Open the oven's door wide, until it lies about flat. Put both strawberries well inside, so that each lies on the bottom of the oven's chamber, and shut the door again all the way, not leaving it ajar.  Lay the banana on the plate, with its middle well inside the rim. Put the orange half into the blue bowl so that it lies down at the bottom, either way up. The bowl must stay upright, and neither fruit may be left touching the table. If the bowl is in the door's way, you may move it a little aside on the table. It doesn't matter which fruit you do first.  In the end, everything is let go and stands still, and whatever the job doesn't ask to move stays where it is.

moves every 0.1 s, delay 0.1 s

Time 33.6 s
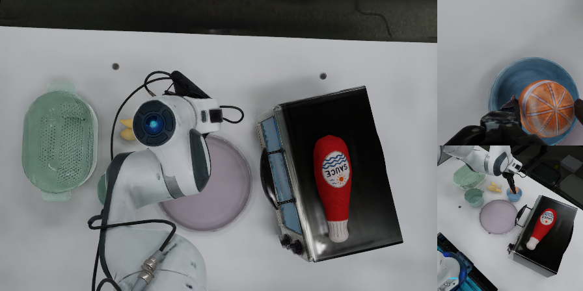C587 R495738283517597518576499435053e491593175

R497501503
hold
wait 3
R501511501
R502521502
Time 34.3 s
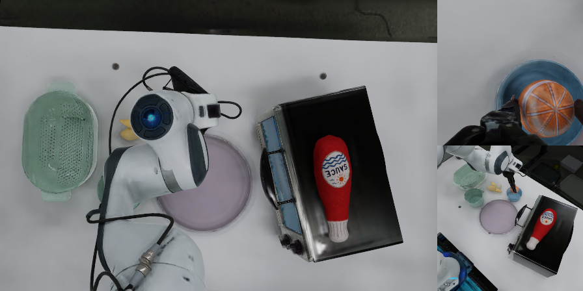C587 R495739285517597517576499434053e491595177

R502533503
R501535504
R500527502
R500519502
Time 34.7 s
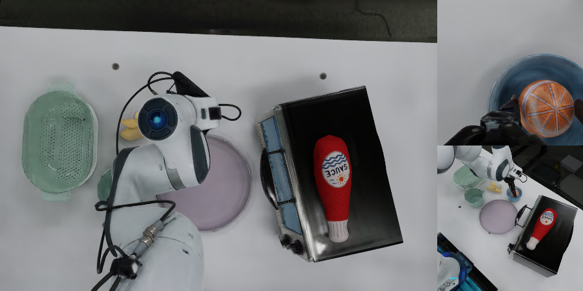C587 R495751285517597517576498435053e490601182

R499508501501500501514
R499502501500500501508
R500500501500499500508
hold
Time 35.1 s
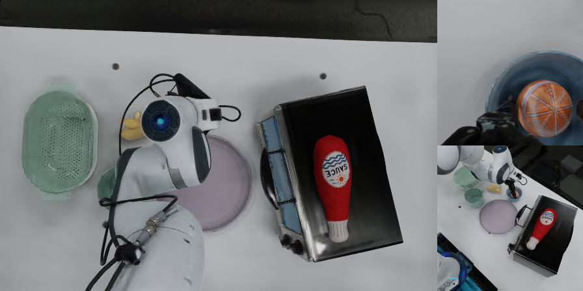C587 R495755285516597518576499435059e490603184

hold
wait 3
R500490500
R500479500
R499465498
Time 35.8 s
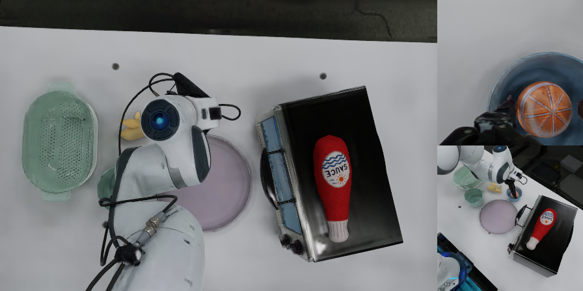C587 R495753286516597518576499435060e490602183

R498461496499501500500
R482462490498506502520
R467465486496510503520
R447475480493516507521
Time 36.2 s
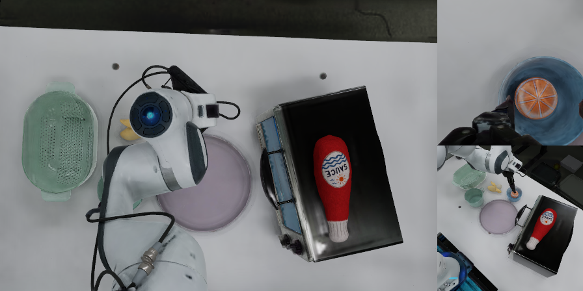C587 R491737284515598516572500431067e491594176

R440485479492522510512
R441500481493520510500
R442508483494517508500
R452516488496512506500
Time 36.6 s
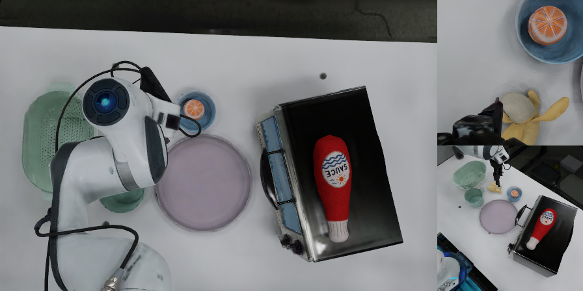C587 R467733275506600503550500414084e488593172

R462517493497509505500
R482518498499505503500
R492517500
R498510501
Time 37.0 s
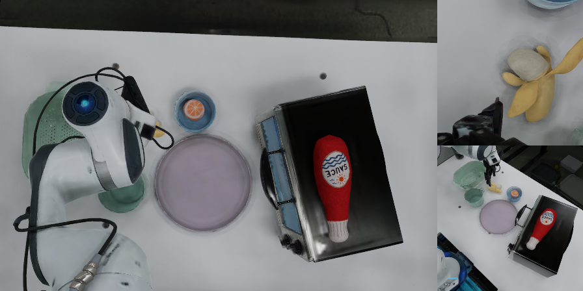C587 R454740272500600499541499409084e484596175

R498503500
R498498501
hold
hold
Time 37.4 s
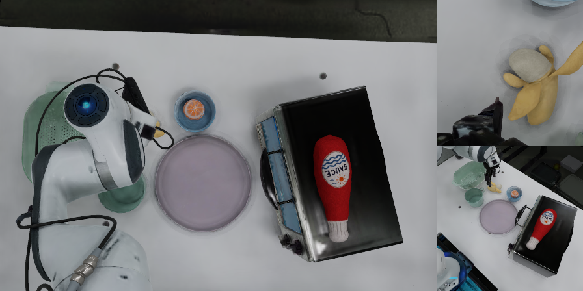C587 R454742272500600499541499409084e483598177

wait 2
R501508501500501500500
R504517502500503500500
R503530503
R501535503
R499528502
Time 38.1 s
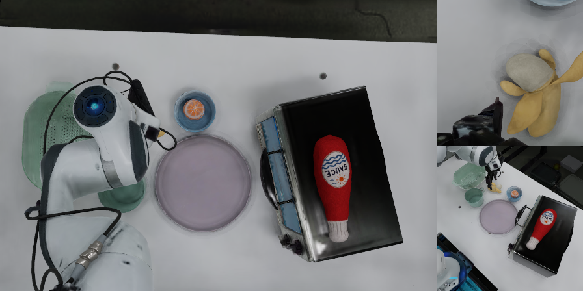C587 R455750273500600499538499408084e482601179

R499519502
R499506502500500501460
R499501501500500501460
R500499501500500500460
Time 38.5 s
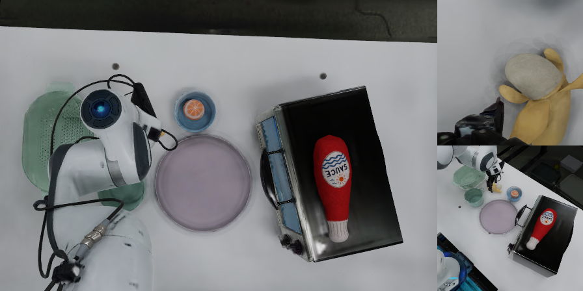C587 R455756273500600499538499408077e481605183

R500500500500500500460
R499500500500500500460
R500500500500500500460
R500500500500500500460
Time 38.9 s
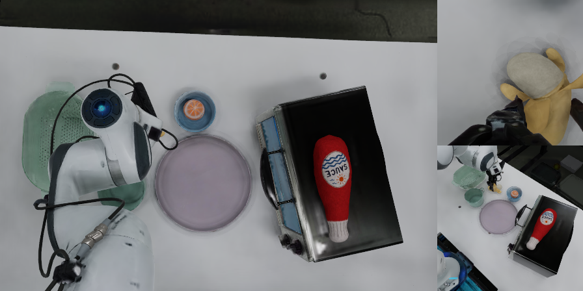C587 R455756273500600499538499408041e482605183

R500500500500500500463
R500500500500500500468
R500500500500500500468
R500489500500500500468
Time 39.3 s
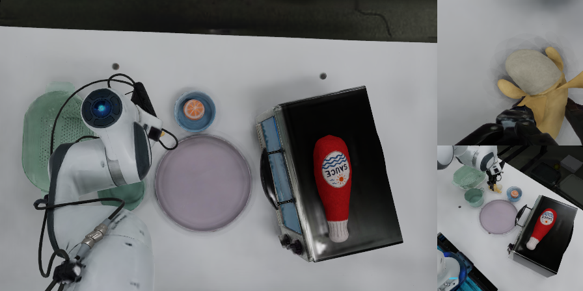C587 R455756273500600499538499408032e482604182

R500479500
R510465494500501499490
R522461487500502499490
R537464473500504499490
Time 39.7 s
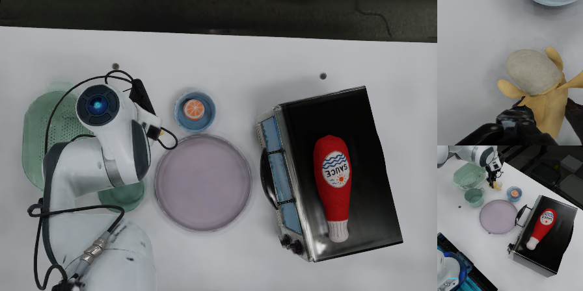C587 R457746272500600499537499407032e484599178

R544468463500505500490
R546477453500505500490
R542482450501504500490
R541498448501504499490
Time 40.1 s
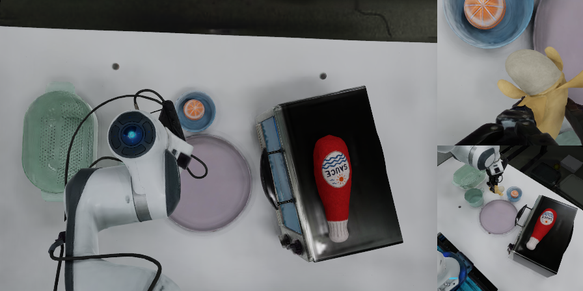C587 R474734257500600498531499405032e493586164

R543509449501504499490
R539525458501503500490
R533533467501502500490
R517537483
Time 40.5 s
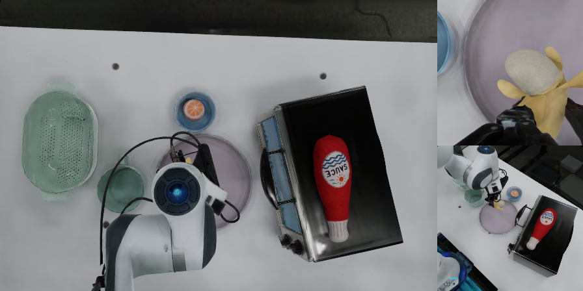C587 R490739237500600499526499403032e499580154

R507536494
R498527503
R500520502
R500509502
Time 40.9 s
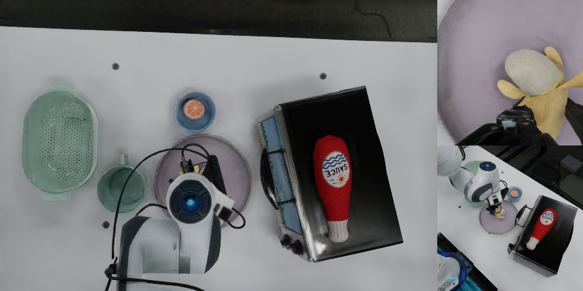C587 R494752234500600499525499403032e497584162

R500503501
hold
hold
hold
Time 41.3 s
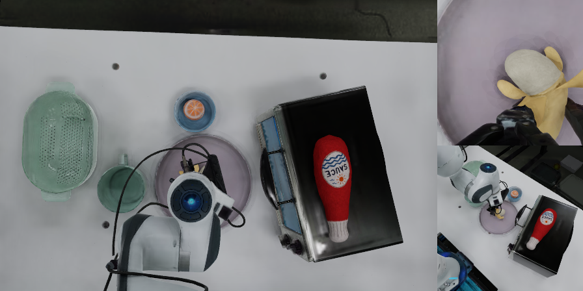C587 R494754234500600499525499403032e497585164

hold
R500499500500500500540
R500499500500500500540
R500499500500500500540
R500499500500500500532
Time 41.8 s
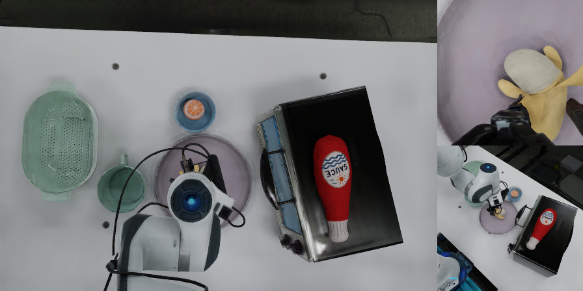C587 R494754235500600499525499403044e497585164

R500499500500500500524
R500499500500500500516
R500500499500500500507
hold
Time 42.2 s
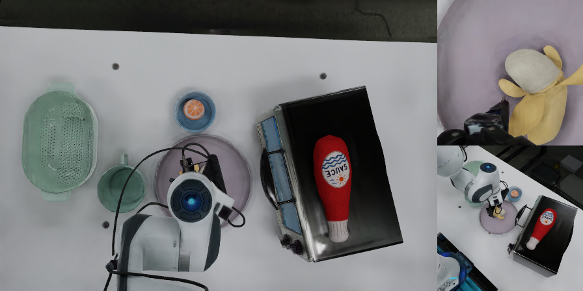C587 R493754235500600499525499403072e497584163

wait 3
R500489500
R500478501
R500457499499500500512
R501446498499500500512
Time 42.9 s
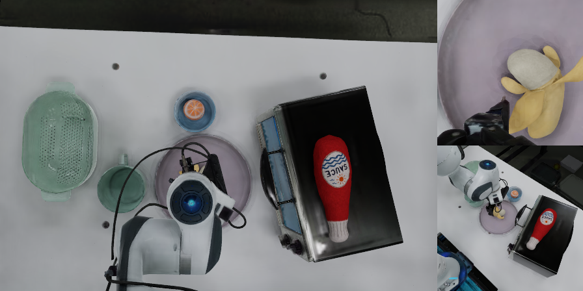C587 R493747235500600500525500403073e499582158

R501445498499500500510
R501452498
R501469499
R501478500
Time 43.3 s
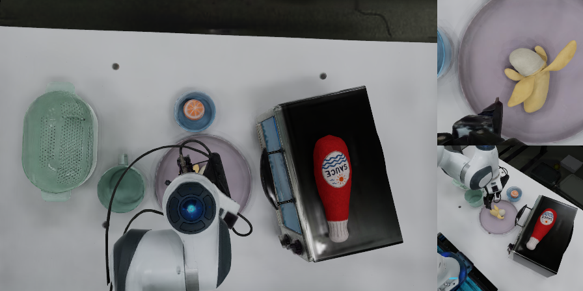C587 R493726235499600499525499403084e505576142

R501491499
R501498500
hold
hold
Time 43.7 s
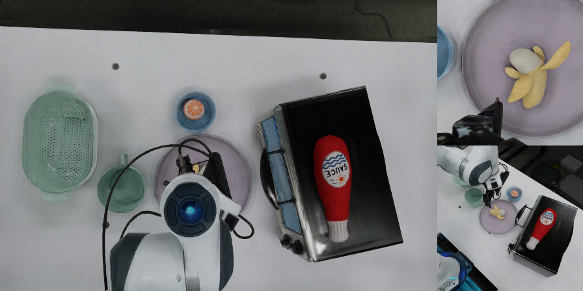C587 R494722235500600499525499403084e506575138

hold
hold
hold
hold
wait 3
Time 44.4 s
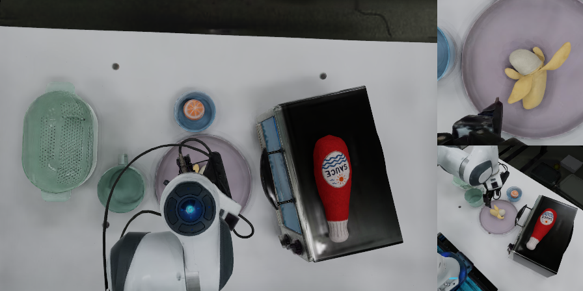C587 R494723235500600499525499403084e506575138

hold
hold
hold
hold
